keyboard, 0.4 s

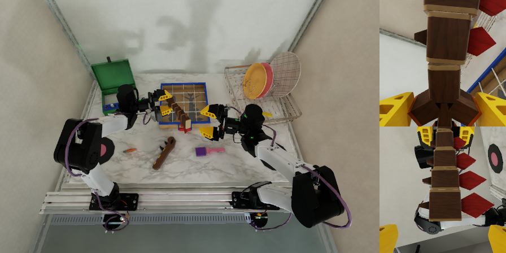R 62 591 370, -99 4 17, -1 95 -31, 81. L -75 632 493, 98 5 20, 3 93 -36, 53. Camera 854, 2 86 51, 100 -2 0

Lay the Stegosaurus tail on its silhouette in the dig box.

R> a31 r6 w5 i2 e1 j1 x1 L> x41
